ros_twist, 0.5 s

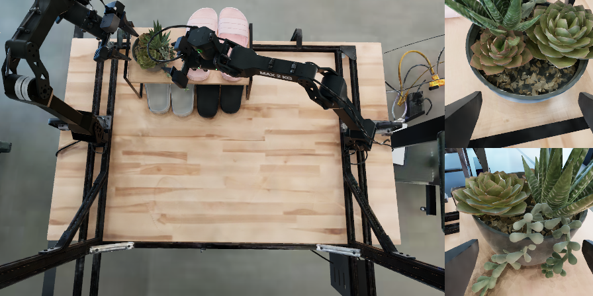R 225 181 194, 28 86 -42, 95 -30 0, 79. L 255 301 202, -15 -68 -71, -98 20 2, 79. Camera -204 16 978, 18 0 -98, 1 -100 1

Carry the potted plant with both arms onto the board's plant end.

right_twist: {linear: {x: -0.049, y: -0.099, z: 0.075}, angular: {x: 0.01, y: 0.00, z: 0.00}}
right_gripper: {position: 0.080}
left_twist: {linear: {x: -0.042, y: 0.090, z: 0.079}, angular: {x: 0.08, y: -0.03, z: 0.57}}
left_gripper: {position: 0.079}
